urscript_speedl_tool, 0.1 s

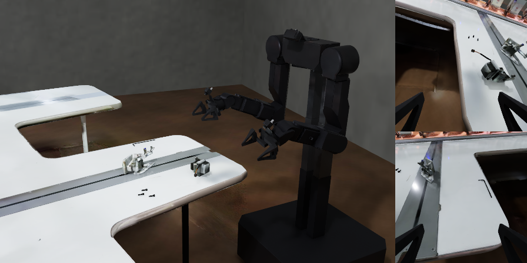R 6 649 1995, -83 37 -42, -44 3 90, 99. L 213 662 1589, -83 38 -42, -53 -28 80, 99. Base. Camera 783, 0 34 94, 100 0 0

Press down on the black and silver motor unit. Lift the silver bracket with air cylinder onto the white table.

speedl(in_tool([0.000, 0.000, 0.000, 0.00, 0.00, 0.00]), a=5) # right
rq_move(3) # right
speedl(in_tool([0.000, 0.000, 0.000, 0.00, 0.00, 0.00]), a=5) # left
rq_move(1) # left
set_base([0.049, -0.007, 0.06])
